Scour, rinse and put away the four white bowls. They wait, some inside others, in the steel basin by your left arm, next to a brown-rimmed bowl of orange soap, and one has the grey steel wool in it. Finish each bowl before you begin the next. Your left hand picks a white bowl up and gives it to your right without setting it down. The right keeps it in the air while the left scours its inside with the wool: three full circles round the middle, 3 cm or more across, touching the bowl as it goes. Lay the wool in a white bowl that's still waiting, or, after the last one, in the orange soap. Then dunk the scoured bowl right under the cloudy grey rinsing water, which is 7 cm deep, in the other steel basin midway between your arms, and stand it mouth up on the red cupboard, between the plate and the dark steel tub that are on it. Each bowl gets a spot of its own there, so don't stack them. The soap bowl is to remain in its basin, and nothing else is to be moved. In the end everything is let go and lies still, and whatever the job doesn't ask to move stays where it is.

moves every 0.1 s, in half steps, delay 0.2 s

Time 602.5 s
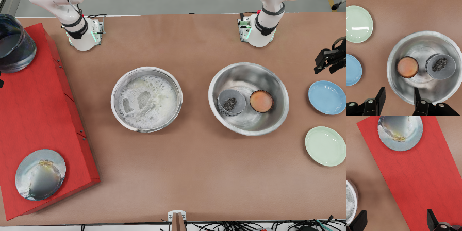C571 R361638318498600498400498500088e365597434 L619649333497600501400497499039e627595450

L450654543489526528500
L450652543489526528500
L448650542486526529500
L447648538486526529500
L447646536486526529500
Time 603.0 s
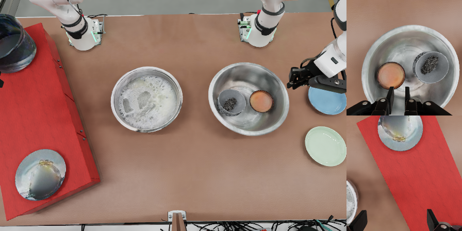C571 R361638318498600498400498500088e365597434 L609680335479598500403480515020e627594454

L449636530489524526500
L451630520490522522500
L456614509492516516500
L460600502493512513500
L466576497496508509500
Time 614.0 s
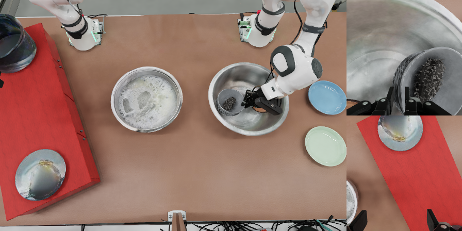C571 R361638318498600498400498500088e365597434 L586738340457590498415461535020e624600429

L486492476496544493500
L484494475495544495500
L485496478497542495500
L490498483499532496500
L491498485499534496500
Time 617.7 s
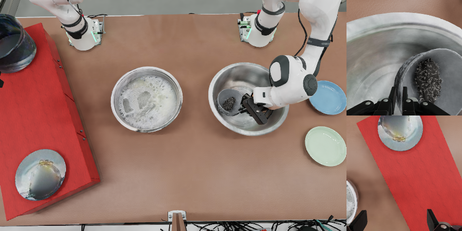C571 R361638318498600498400498500088e365597434 L581737333466593510439469573009e622604421

hold
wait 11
R514504504501500498460 L502494501
R527508507501500498460 L502490501
R562516516502500494460 L504472501
R595526525500500492465 L505456503
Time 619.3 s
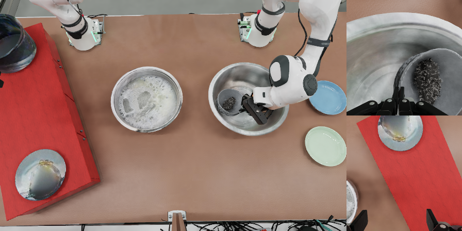C571 R362638318498600498400498500079e365597434 L581737333466593511439469573005e622604421

R631534536499502487480 L503422505
R651540546500502485490 L500388508500496500496
R661540556498502485500 L479358515502488499496
R662540561498504485500 L461340521505480497496
R659542562498504483500 L425356532509472496496
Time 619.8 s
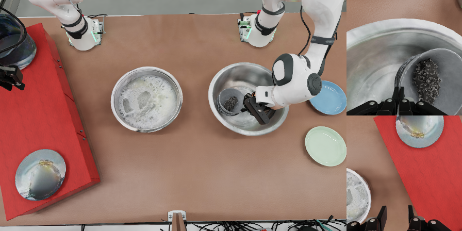C571 R381644320503600499400503498036e368597436 L581730332466593511440469574004e623603424

R656542561500504484500 L397378539511468497496
R654544561500504484500 L365420543514464495496
R652544558500504484500 L345452547516464494496
R651548556500504484500 L338472545516462494496
R649552555500504484500 L333482539516462494496
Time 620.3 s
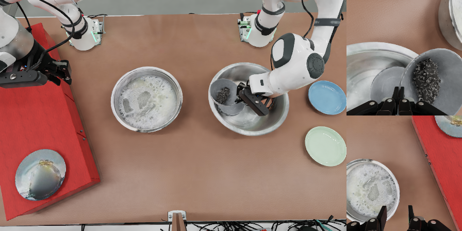C571 R413652328512599500401512497036e371596442 L566710336466593511427467560004e621599433

R647556555500504484500 L348488527514464495496
R645560554500504484500 L362492516511466497496
R644564552500504484500 L395494506509474498496
R645566548500504484500 L421492500506480500496
R648568545502504484500 L454490494502486499496
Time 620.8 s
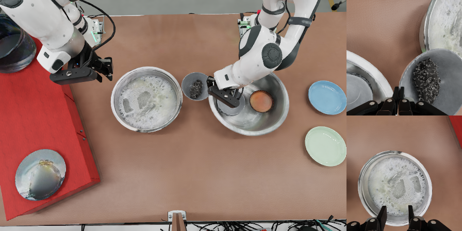C571 R443663337521598500402521496036e374596444 L538708344468594513415465540004e616600432

R648570543502504484500 L473486493500490500496
R649570541504504485500 L483486494498492499496
R649570539504504485500 L484484498498494499496
R634568533504504485500 L486486498
R621566527504504486500 L486486498
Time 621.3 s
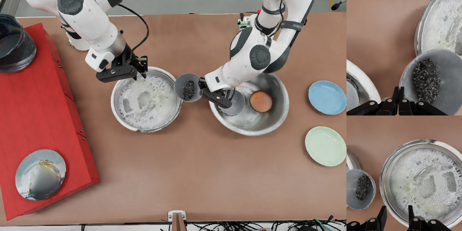C571 R470676346529596499404529496036e378597441 L532709344468594514413465535004e613602429

R590562519505504489500 L487486501
R569556512504504493500 L492490500
R546548506503506495500 L498494501
R532540502503506497500 L504498501
R522528502 L506498500
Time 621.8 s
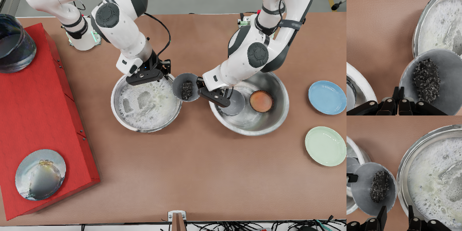C571 R489689350534594501406534496036e384600434 L529707344467594513412465533004e613602429

R516518502 L506498500
R512508501 L504498501
R510502503 L503498503
R510500503 L501498504
R510498503 L501498504
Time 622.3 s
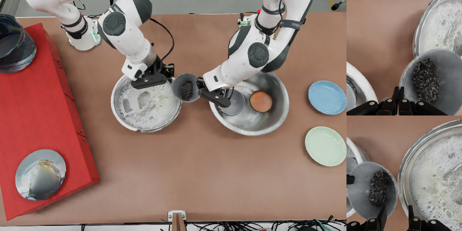C571 R492694350535594501406535497036e386601431 L530707343467594512412465533004e613602429

R508498502 L501498502
R508500502 L503498503
R508500502 L503498503
R504500501 L503498503
L503500503
L503502503
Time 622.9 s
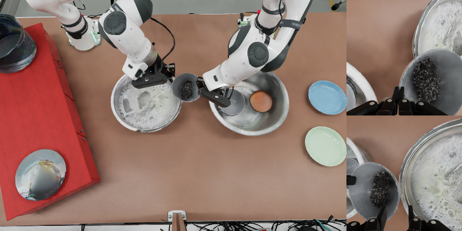C571 R493694350535594501407535498036e386601431 L529707343467594512412465533004e613602429

L503502503
L503502503
L503502503
hold
hold
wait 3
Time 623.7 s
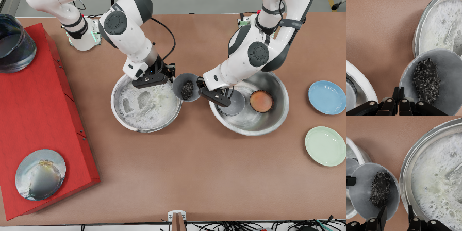C571 R493694350536593501407536499036e386602430 L530707344468594512412465533004e613602430

R502506499 L499500498499506502496
R505510497 L497500495499510502496
R510522494 L494500490499520502496
R517532492502498501500 L491500485502526501496
R520542493 L489500480502530501496
R525544492 L484502473504530501496
R522532493 L483506471504522501496
R522528493 L482512473504514501496
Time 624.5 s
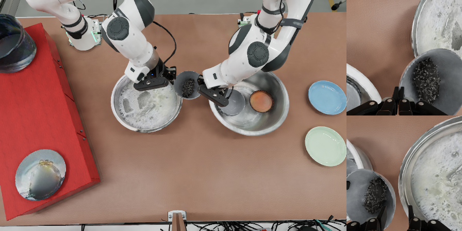C571 R494698350536593502407536499036e388603428 L530706344470594515417466544004e613602429

R520520495 L483514477503510503496
R518518494 L484512481503508503496
R516512494 L488510484503506503496
R514510493 L488508484504504501496
R514510493 L487506486
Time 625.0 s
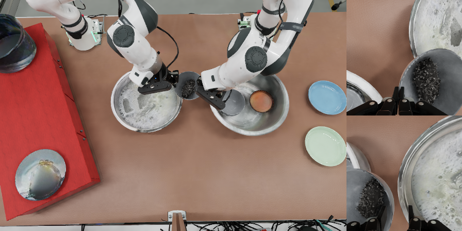C571 R497705350536593502407536499036e390605425 L530706343471594517420466550004e612603426

R516512494 L490506489
R516510494 L491504494
R514510493 L496500499
R514510493
R512506493 L501496504
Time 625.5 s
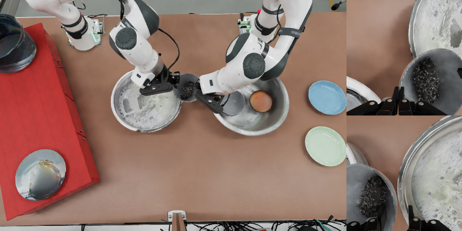C571 R498707350536593502407536499036e391606424 L528707340470594519421465550004e611605423

R512502493 L503496505
R510498492 L503498505
R510496492 L505498503
R510496492 L505498503
R508496494 L505498503
